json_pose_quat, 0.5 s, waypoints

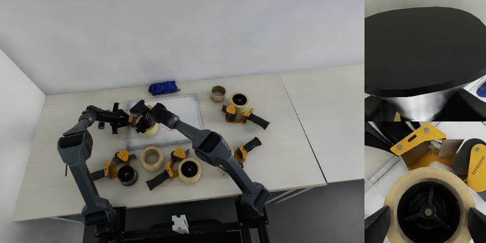R 418 129 99, 34 34 -88, 71 -70 0, 82. L 472 244 37, 18 -60 -78, 96 -6 27, 46. Camera -114 -22 1001, 50 -3 -87, -9 -100 -2
{"right": {"position": [0.418, 0.129, 0.099], "rotation": [0.093, -0.894, -0.375, -0.227], "gripper": 0.082}, "left": {"position": [0.472, 0.244, 0.037], "rotation": [0.305, 0.716, 0.614, -0.134], "gripper": 0.046}}

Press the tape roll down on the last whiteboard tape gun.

{"right": {"position": [0.414, 0.125, 0.075], "rotation": [0.090, -0.898, -0.375, -0.210], "gripper": 0.083}, "left": {"gripper": 0.001}}
